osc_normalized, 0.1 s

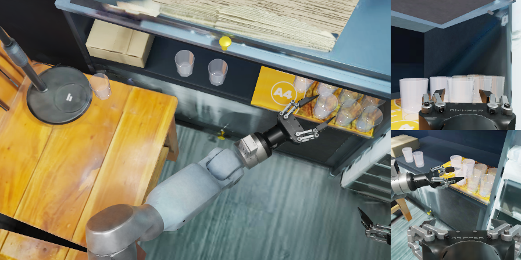R 295 -339 128, 78 19 -60, 26 -97 2, 104. L 545 -275 71, 43 -90 10, -90 -43 -1, 65. Camera 124 84 1196, 33 -3 -95, -9 -100 0

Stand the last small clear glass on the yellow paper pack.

[0.000, 0.000, 0.000, 0.000, 0.000, 0.000, -1.00, -0.028, 0.062, 0.043, 0.000, 0.000, 0.000, -0.28]
